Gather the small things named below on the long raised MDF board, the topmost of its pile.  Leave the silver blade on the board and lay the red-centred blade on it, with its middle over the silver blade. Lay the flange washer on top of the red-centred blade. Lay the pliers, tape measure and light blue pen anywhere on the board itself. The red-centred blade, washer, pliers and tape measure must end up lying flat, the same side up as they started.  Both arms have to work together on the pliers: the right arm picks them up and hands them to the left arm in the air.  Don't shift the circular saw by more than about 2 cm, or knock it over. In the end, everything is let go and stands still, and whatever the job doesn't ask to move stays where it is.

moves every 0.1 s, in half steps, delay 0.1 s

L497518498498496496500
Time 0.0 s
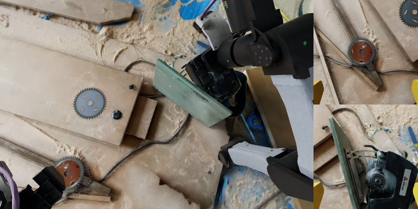C575 R535619310473589537579499561093 L434620233471589534577501564093

L491538496496492492500
L483576493493484485492
L473598493491476481492
L461622489489468477488
L453632491489464477491
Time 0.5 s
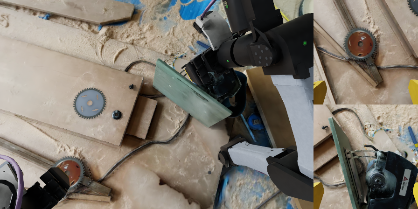C575 R535619310473589537579499561093 L434633232479594527573497568084

L449642493487462476488
L447642492487460476492
L447638492488460479489
L448636490488460479492
L457614491489466485492
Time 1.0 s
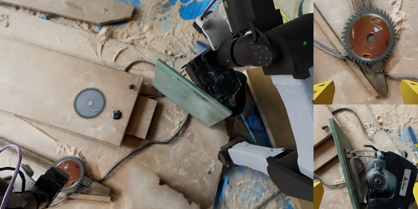C575 R535619310473589537579499561093 L427663229495599512556493583066

L464594492492470487500
L473568493493476493495
L479554492493480493500
L489534492495486494500
L495520489496490495500
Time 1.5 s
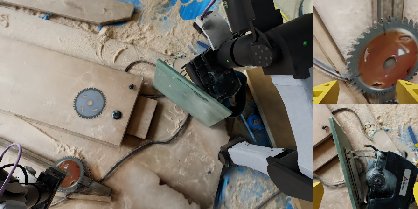C575 R535619310473589537579499561093 L420680229502600507543493590058

L500508490497492498500
L503506490497494498500
L505506489495496497500
L505506489496496495500
L505506489496496495500
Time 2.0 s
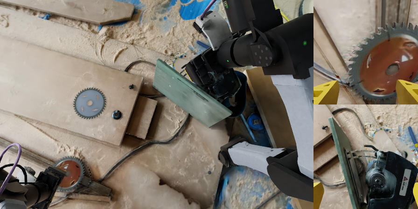C575 R535619310473589537579499561093 L419681229501600508541493591058

L507506490496496495500
L507506493496498495500
L509504494
L508502496
L508500496
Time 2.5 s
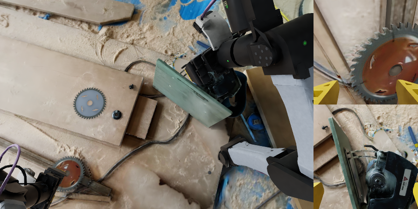C575 R535619311473589537579499561093 L419682228502600507539493592058

L505500496
L504500498
hold
hold
hold
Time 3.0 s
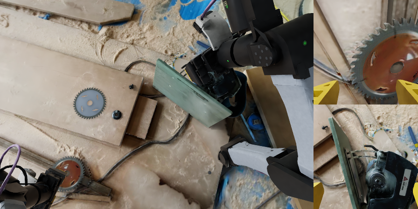C575 R535619311473589537579499561093 L420682228503600506539493592058

hold
L497512500
L496522499
L496530499
L490532503
L485520511504500508500
L483508517505502511500
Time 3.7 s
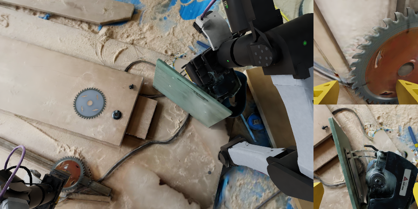C575 R535619311473589537579499561093 L422686227507600504539494592058

L483500520505502511500
L486500520504500508500
L489500522504500508500
L492500529504500508500
L494500533504502508500
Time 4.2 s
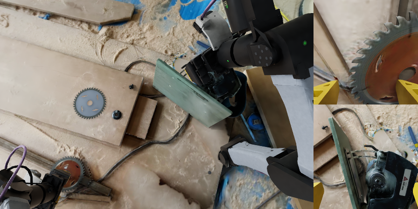C575 R535619311473589537579499561093 L422687227506600504538494592058

L494500535504502508500
L492498531500502510500
L490496527494500513500
L487494525490500515500
L485494524487500515500
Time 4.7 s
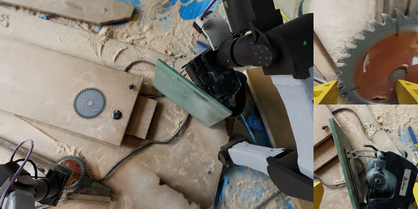C575 R535619311473589537579499561093 L424687230505600501539497592058

L485494521487500515500
L486494520485500514500
L488494516489500512500
L488494516494500508500
L491494516497498508500
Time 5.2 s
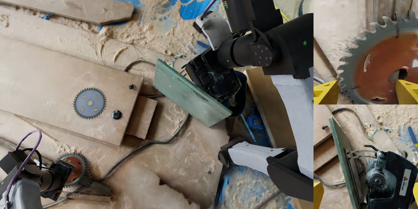C575 R535619311473589537579499561093 L424687233500600493539506592058

L493494517
L493494517
L491494516
L490494515
L490494515
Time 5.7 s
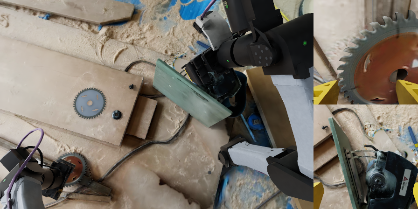C575 R535619311473589537579499561093 L424687233499600492538508592058

L490494515
L491494513
L491494509
L493494507
L494496505
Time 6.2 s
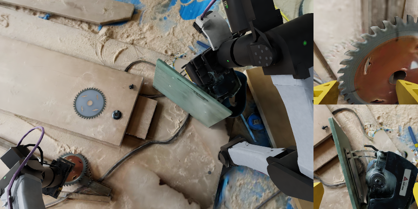C575 R535619311473589537579499561093 L423687234498600491538509592058

L497496505
L498498503
L498498503
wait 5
L496496502497502500500
L494494501493502503500
L496494499492500501500
L501500491488500499500
